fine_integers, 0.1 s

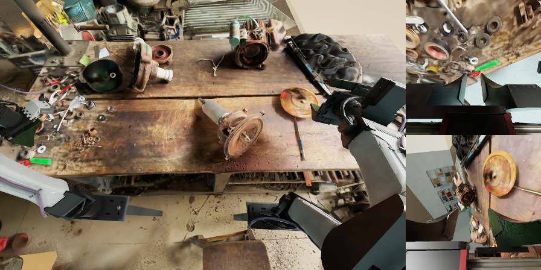R 357 -426 184, 85 -22 -48, -47 12 -88, 76. L 206 586 72, 0 0 -100, -60 -80 0, 35. Camera -18 -68 613, 44 4 -89, 5 -100 -2
35697,-42573,18381,-13872,18006,-10615,7643,20573,58607,7166,29790,-9884,-21,3536

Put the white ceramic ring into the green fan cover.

35688,-42568,18355,-13880,18018,-10600,7593,20305,58575,7281,29680,-10092,63,3505
